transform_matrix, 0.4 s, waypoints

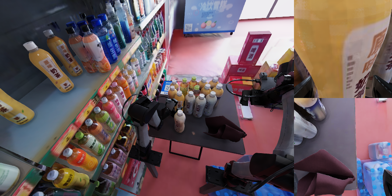R 281 -269 307, 47 2 -88, 3 -100 -1, 98. L 363 82 97, 82 -55 -18, -55 -83 1, 65. Camera -182 33 799, 60 31 -74, 30 -94 -15
right matrix: 0.883 0.032 0.468 0.281 0.025 -0.999 0.022 -0.269 0.469 -0.007 -0.883 0.307; gripper: 0.098
left matrix: 0.151 -0.554 0.819 0.363 -0.092 -0.833 -0.546 0.082 0.984 0.007 -0.177 0.097; gripper: 0.065

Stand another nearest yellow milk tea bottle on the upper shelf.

right matrix: 0.883 0.032 0.468 0.281 0.025 -0.999 0.022 -0.269 0.468 -0.008 -0.884 0.307
left matrix: 0.138 -0.550 0.824 0.372 -0.085 -0.835 -0.543 0.079 0.987 0.005 -0.162 0.100; gripper: 0.040
